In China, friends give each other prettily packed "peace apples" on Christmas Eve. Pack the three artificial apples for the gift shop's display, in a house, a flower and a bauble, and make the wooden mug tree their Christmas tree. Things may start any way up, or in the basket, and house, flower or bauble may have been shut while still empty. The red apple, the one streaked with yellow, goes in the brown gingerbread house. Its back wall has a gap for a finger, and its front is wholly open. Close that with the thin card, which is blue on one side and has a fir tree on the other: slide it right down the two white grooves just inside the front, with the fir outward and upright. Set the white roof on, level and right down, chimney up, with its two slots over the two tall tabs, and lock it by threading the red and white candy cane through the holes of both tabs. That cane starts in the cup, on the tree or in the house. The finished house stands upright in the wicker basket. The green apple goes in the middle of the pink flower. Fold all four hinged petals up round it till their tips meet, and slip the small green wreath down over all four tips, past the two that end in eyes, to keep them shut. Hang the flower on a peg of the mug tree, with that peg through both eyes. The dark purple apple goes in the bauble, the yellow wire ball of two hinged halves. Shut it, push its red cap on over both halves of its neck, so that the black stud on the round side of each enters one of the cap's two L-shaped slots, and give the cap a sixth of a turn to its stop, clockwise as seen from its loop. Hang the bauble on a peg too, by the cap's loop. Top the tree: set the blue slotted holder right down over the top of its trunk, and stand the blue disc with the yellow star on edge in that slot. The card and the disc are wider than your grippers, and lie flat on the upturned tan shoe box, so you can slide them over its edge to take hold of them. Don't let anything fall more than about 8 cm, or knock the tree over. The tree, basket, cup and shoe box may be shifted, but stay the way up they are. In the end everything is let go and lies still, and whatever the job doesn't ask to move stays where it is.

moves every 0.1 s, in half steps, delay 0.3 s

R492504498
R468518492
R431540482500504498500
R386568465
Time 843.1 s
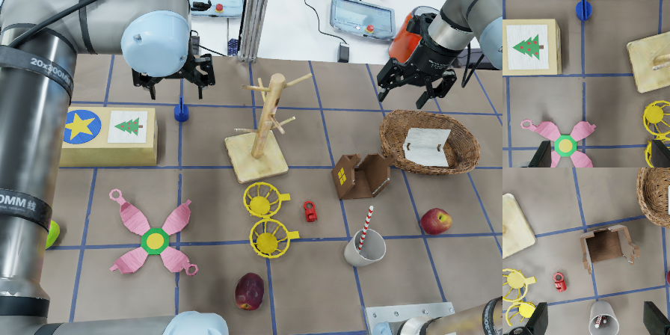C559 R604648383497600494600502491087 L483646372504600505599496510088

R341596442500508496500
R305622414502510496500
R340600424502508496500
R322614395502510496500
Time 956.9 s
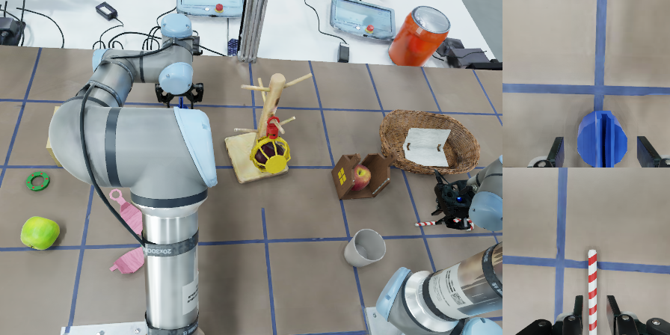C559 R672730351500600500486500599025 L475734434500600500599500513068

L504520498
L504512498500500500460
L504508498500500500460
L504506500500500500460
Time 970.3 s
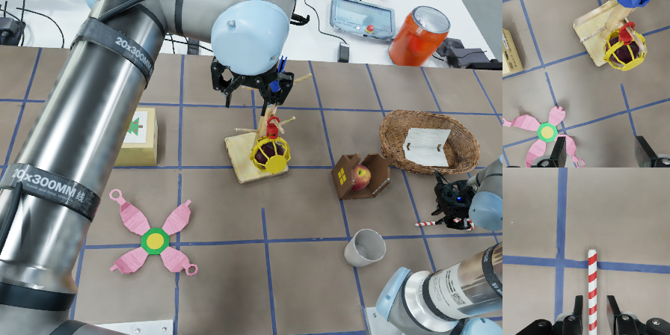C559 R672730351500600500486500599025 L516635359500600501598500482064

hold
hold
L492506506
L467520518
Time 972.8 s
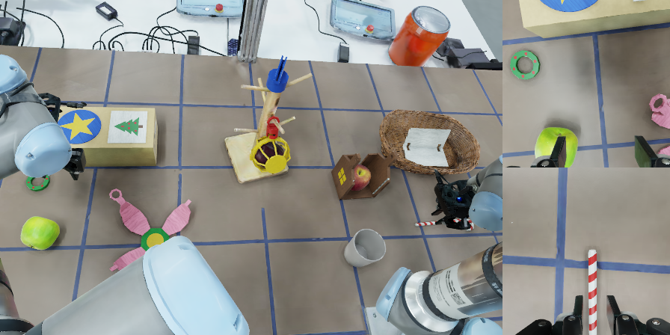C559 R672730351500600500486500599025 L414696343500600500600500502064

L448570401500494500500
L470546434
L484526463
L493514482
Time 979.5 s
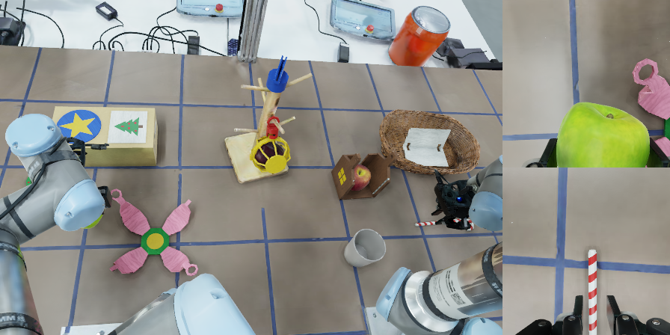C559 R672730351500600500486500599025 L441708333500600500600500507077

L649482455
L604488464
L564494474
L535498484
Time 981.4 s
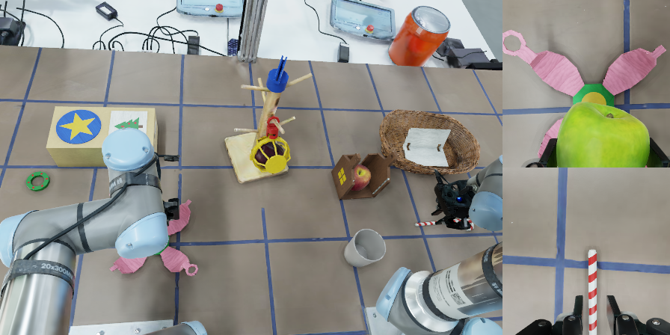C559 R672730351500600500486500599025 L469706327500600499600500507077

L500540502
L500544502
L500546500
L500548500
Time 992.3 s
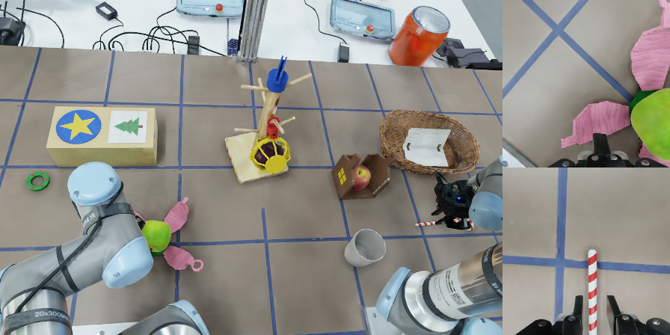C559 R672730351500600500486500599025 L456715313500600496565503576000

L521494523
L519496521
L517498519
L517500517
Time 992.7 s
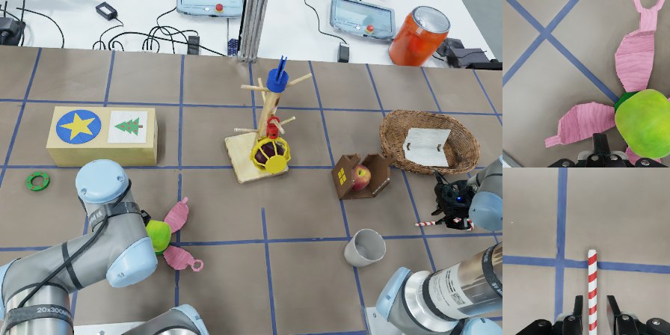C559 R672730351500600500486500599025 L459713316500600499565501576000

L515500517
L515500515
L513500513
L511500513
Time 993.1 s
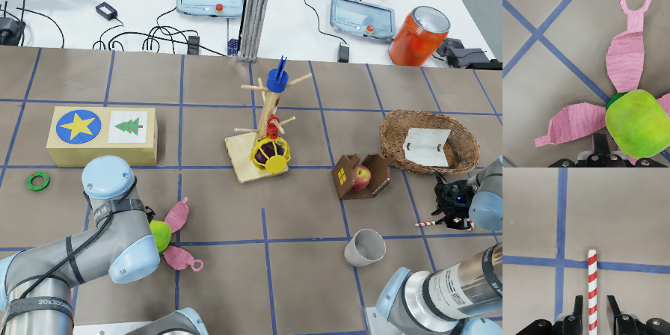C559 R672730351500600500486500599025 L461713318499600499565501576000

L511500511
L509500511
L510500509
L510500509
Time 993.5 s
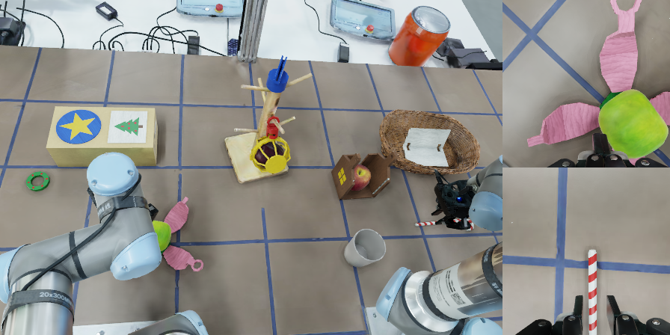C559 R672730351500600500486500599025 L462713320499600499565501576000

L508502508
L508502508
L508502508
L508500506
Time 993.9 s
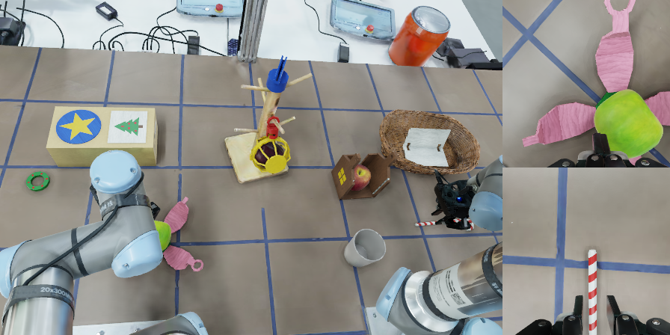C559 R672730351500600500486500599025 L463713321500600499565501576000

L508500506
L508500506
L508500506
L508500506
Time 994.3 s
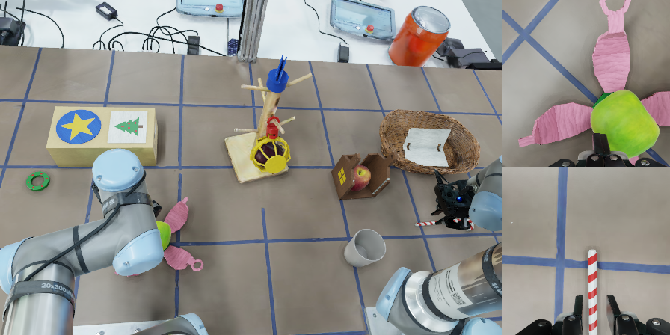C559 R672730351500600500486500599025 L464713321500600499565501576000

L508500506
L506500506
L504500504
L502500502
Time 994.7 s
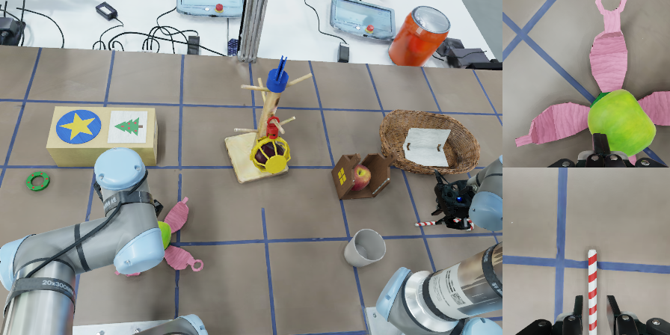C559 R672730351500600500486500599025 L465713322500600499565501576000

L502502502
hold
hold
hold
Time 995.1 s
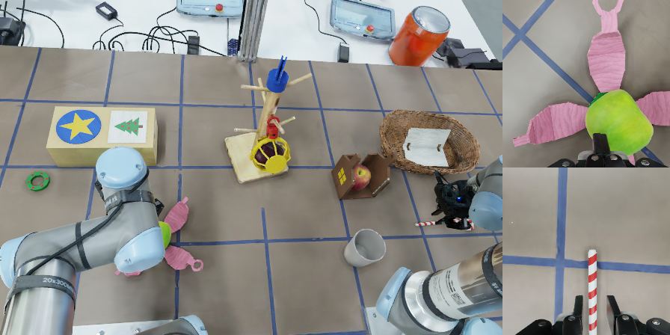C559 R672730351500600500486500599025 L465713323500600499565501576000

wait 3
L495500488498498496500
L487502477496498494500
L482502467494496492500
L478504461493496490500
L476504459493494490500
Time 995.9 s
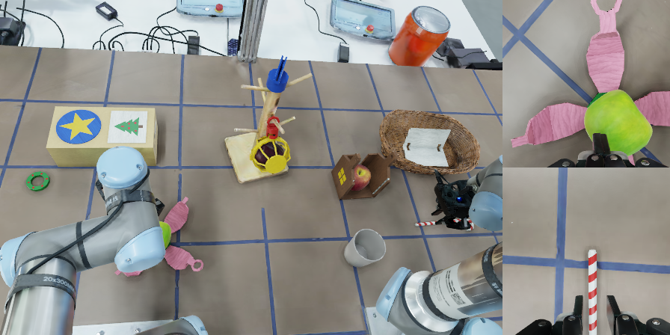C559 R672730351500600500486500599025 L465713322500600499565501576000

L477504457493494490500
L477504457493494490500
L480504461493494490500
L480504459493494490500
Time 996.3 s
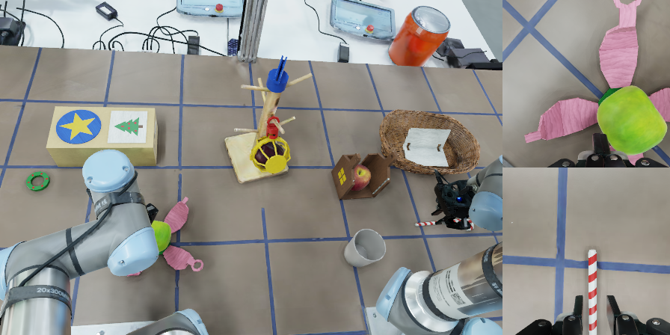C559 R672730351500600500486500599025 L462714318504600496563500577000

L478506459493494490500
L479506457493494490500
L477506457491494489500
L477506457491494489500
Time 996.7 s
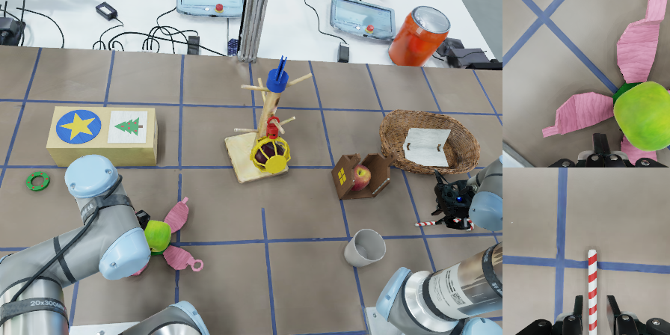C559 R672730351500600500486500599025 L459714313509599493562500579000

L477504457491494489500
L477504455491494487500
L480504459493494490500
L480508461493496490500
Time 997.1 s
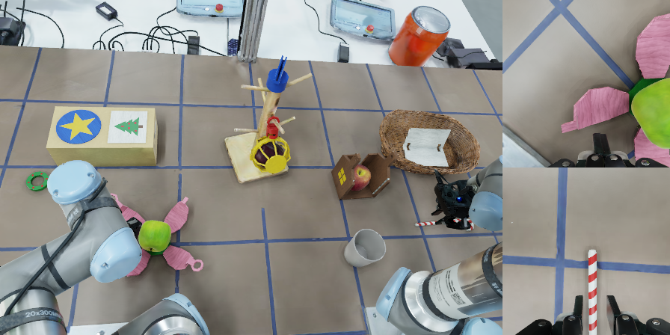C559 R672730351500600500486500599025 L456715307514599490559500580000

L480512461495496490500
L478516461493496490500
L478518461493498490500
L476518459493498490500
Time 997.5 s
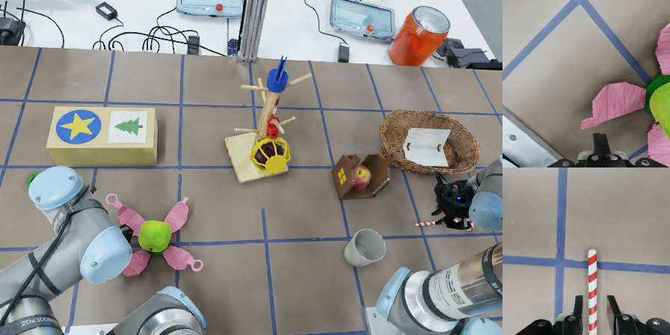C559 R672730351500600500486500599025 L454716303518597487558500582000

L478518461492498492500
L480524463494498492500
L482528467494498492500
L486530471494498494500
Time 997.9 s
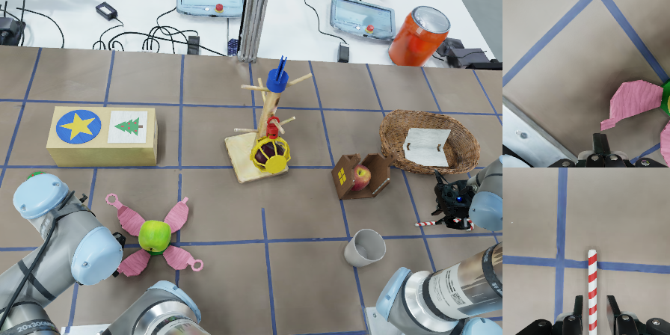C559 R672730351500600500486500599025 L451718298522596485557500582000

L489536481
L495540490
L498544496
L500544498
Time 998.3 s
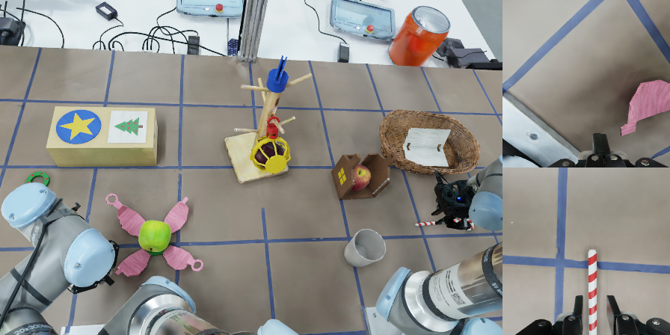C559 R672730351500600500486500599025 L449721295525595483556500583000

L507532510502500502500
L515520519504500504500
L520510529506500506500
L522504531506500506500
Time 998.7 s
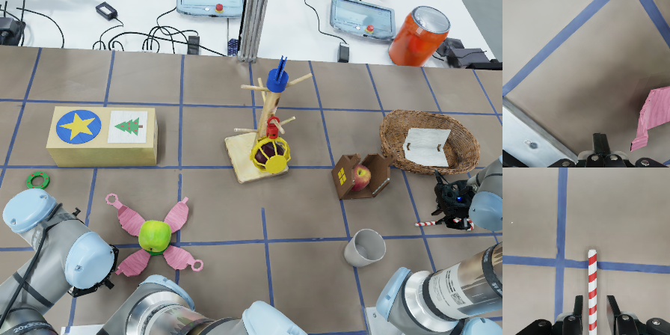C559 R672730351500600500486500599025 L449726295525595483556500583000

L520492529506500508500
L520482527506500508500
L518472527506500508500
L516466527506500508500
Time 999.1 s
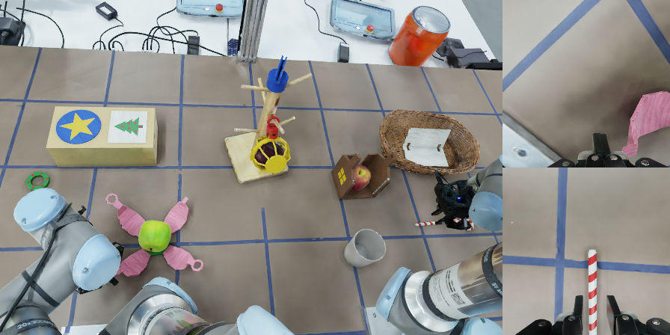C559 R672730351500600500486500599025 L451727298522596485556500583000

L516462527506500508500
L516462527506500508500
L516460527506500508500
L513468521506500506500
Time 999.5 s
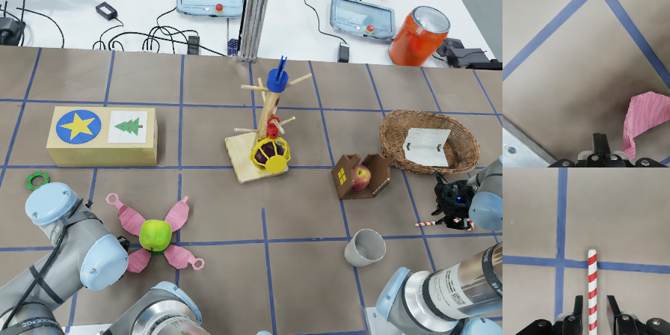C559 R672730351500600500486500599025 L453723302519597487556500583000

L515470523506500508500
L516474527508500508500
L520474531507500510500
L520476535509500513500
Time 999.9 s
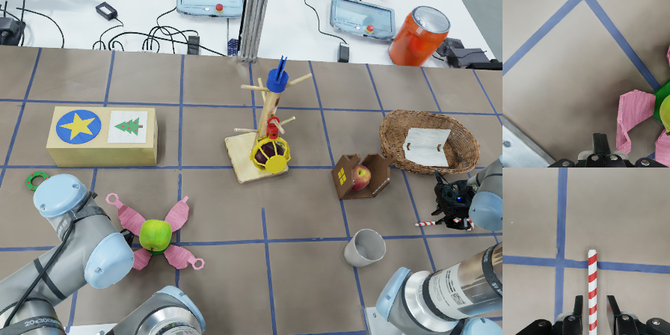C559 R672730351500600500486500599025 L455719304516598489556500583000

L522476537509500513500
L520476535509500513500
L520480535509500513500
L520484535507500512500
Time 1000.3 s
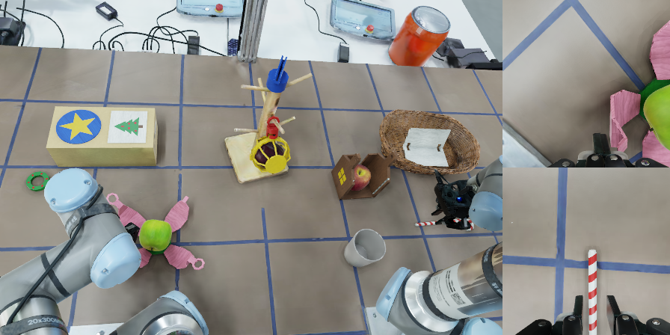C559 R672730351500600500486500599025 L457717308512599492556500583000

L520488533507500510500
L518490531507500510500
L516492529506500508500
L514494527506500508500
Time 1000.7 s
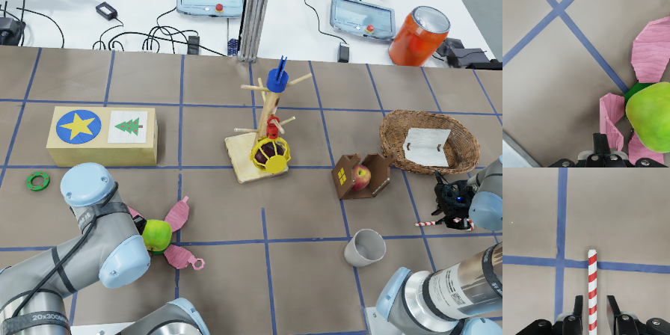C559 R672730351500600500486500599025 L460714312507600495556500583000

L513494521504500506500
L511496519504500504500
L511498517
L509498517
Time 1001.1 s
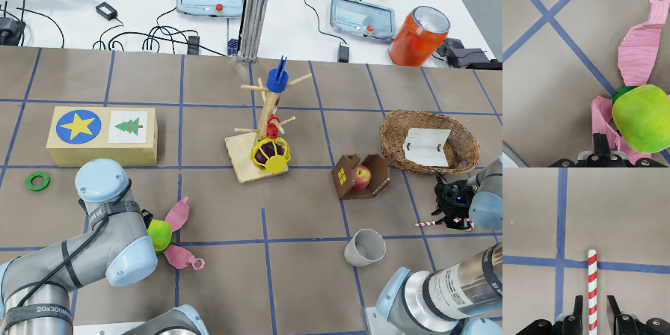C559 R672730351500600500486500599025 L462714316503600498556500583000

L509498517
L509498515502500502500
L507498514
L507500512
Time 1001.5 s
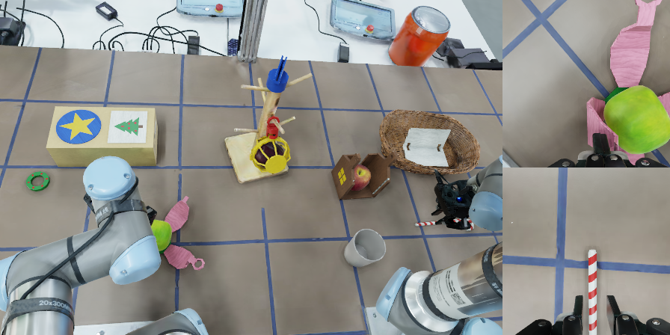C559 R672730351500600500486500599025 L463713318502600499556500583000

L505500510
L505500510
L506500508
L504498508
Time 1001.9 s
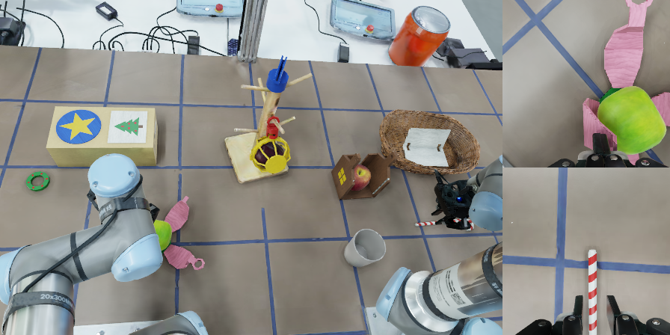C559 R672730351500600500486500599025 L464713319502600499556500583001

L504498508
L504498508
L504498508500500502500
L504500508
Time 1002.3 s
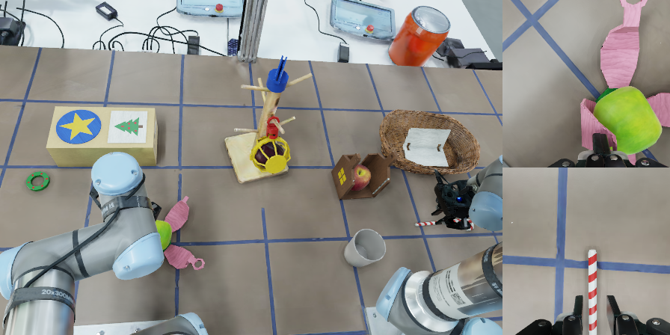C559 R672730351500600500486500599025 L465713320501600499556500583001

L504500506
L504500506
L504498506
L504498508
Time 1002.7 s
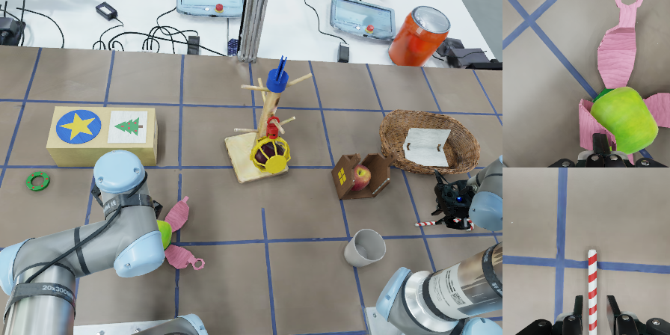C559 R672730351500600500486500599025 L466713321501600499556500583000

L502498506
L502498504
hold
hold
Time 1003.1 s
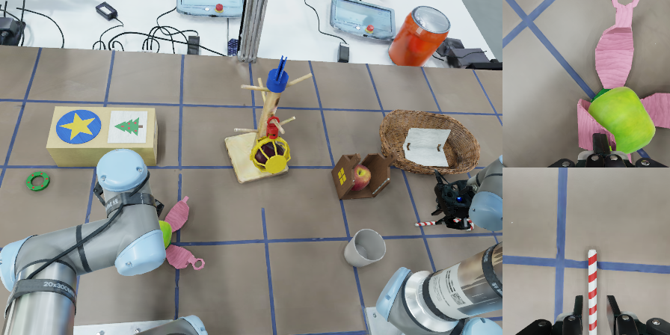C559 R672730351500600500486500599025 L466713322501600499556500583000

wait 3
L505502490
L509504479
L512504471
L520508465500500502500
L526510465
L532512466498500502500
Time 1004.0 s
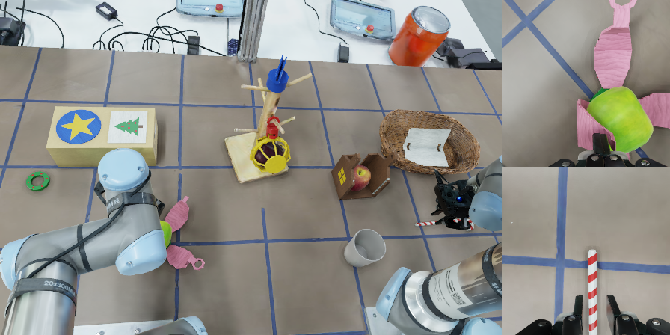C559 R672730351500600500486500599025 L467713321500600500556500583000

L536512466
L538514466496500502500
L538514468
L538514468
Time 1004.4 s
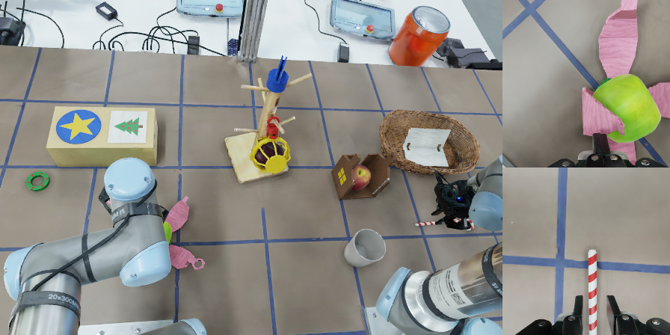C559 R672730351500600500486500599025 L470714317500600499556501583000

L534512472496500502500
L534512472
L534512470
L536512470496500502500
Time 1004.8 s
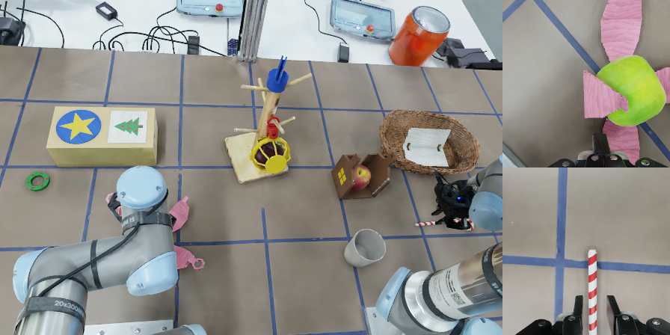C559 R672730351500600500486500599025 L474715314499600498556502583000

L538514468
L538514468
L538514468496500504500
L538514468
